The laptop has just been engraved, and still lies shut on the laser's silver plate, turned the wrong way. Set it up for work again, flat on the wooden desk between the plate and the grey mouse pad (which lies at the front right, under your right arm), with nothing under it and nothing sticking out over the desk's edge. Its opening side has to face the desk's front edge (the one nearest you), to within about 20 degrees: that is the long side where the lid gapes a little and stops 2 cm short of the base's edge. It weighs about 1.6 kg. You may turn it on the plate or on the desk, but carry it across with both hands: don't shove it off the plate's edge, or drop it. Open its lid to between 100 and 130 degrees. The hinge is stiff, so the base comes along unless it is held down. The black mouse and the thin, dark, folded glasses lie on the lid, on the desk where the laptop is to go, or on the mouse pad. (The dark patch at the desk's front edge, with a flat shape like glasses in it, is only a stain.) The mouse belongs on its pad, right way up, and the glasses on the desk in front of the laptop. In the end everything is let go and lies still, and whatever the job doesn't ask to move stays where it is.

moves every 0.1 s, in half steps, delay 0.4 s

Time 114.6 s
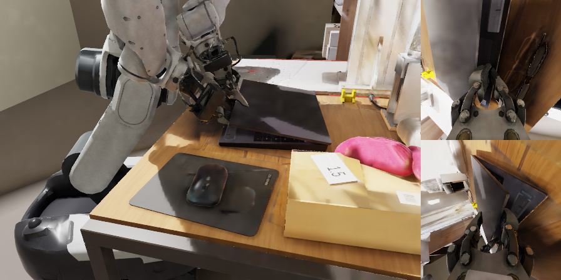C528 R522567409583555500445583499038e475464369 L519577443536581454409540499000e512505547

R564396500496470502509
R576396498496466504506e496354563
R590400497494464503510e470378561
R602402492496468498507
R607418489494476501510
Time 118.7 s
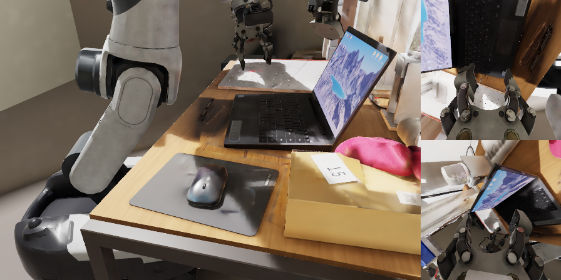C528 R568519396555578532433563461086e479415387 L535554457517589457401516496059e517501562

hold
hold
hold
hold
hold
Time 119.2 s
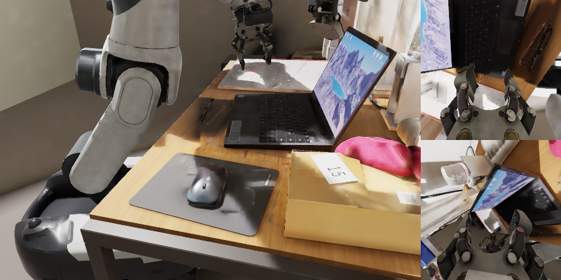C528 R568519396554578532433563461086e479415387 L535554457517589457401516496059e517501562

hold
hold
hold
hold
hold
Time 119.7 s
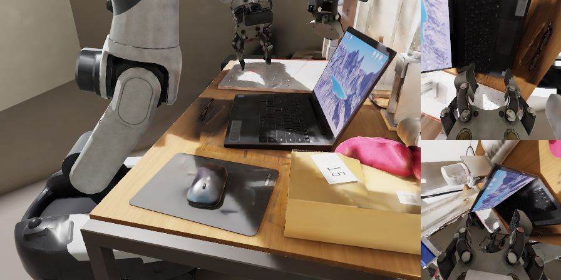C528 R568519396554578532433563461086e479415387 L535554457517589457401516496059e517501562

done
